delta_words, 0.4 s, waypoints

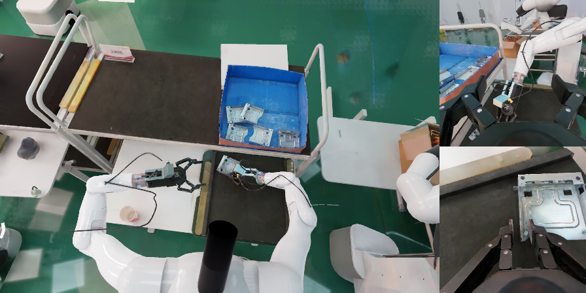R 91 1292 450, -63 72 30, 42 -1 91, 24. L -47 895 324, 98 9 16, 16 7 -99, 95. Camera 1343, 2 89 45, 100 -2 0

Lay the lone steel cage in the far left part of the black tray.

R right 31 up 56 near 15 tipright 1 open 19
